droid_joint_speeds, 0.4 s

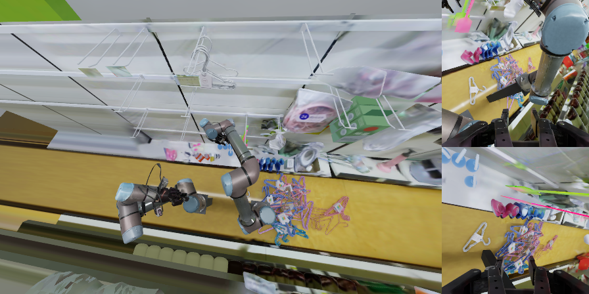R joints 121 -50 59 -71 -115 -154, 534 64 860, -17 -58 -80, 24 -81 53, 41. L joints 33 -169 115 -77 -112 -214, 53 252 1132, 0 -71 -71, -51 -61 61, 36. Camera 81 2 1898, 37 10 -92, 11 -99 -6

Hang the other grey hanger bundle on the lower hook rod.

[0.35, 0.45, 0.19, -0.17, -0.29, 0.08, 0.54, 0.00, 0.00, 0.00, 0.00, 0.00, 0.00, 0.58]
